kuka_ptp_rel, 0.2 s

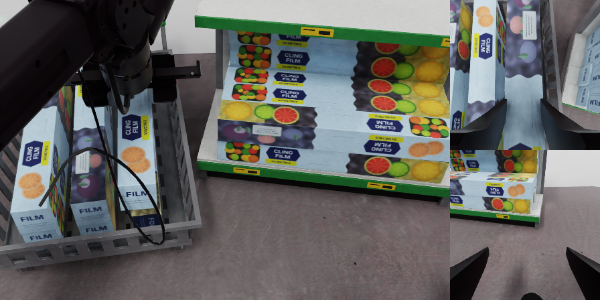R joints -3 5 0 -9 -2 0, 240 -314 111, 97 -4 -26, -4 -100 -1, 92. L joints -29 130 135 -66 -19 -26, 503 95 180, 54 5 -84, 5 -100 -2, 37. Camera -48 18 617, 71 -6 -70, -8 -100 0

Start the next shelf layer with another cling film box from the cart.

L: PTP_REL {A1 -3.39, A2 -7.84, A3 -13.70, A4 8.69, A5 -2.38, A6 5.50}
L: GRIP(0.0)
